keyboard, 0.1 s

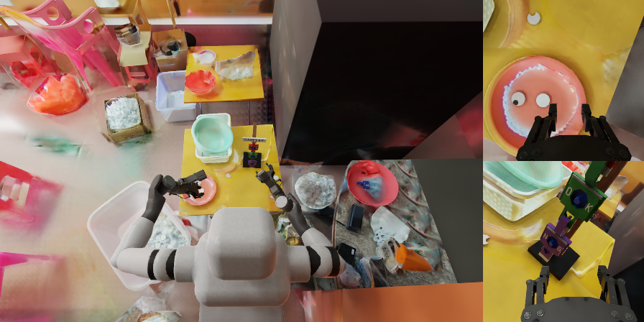R 113 1262 600, -35 33 88, 76 -45 47, 64. L -213 1286 484, 47 85 22, 42 0 -91, 32. Camera 1414, 0 89 46, 100 0 0

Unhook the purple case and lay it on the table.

R> a5 r2 s3 i1 e5 j4 L> x1
